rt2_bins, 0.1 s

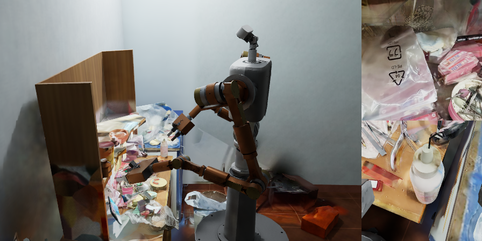R 421 -82 124, 56 47 -68, 64 -77 -1, 68. L 419 469 150, 93 2 -37, 1 -100 -1, 84. Camera -334 1658 920, 35 -87 -34, -93 -37 0

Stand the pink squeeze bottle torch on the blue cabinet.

0 131 130 121 128 129 128 48 128 128 128 128 128 128 1
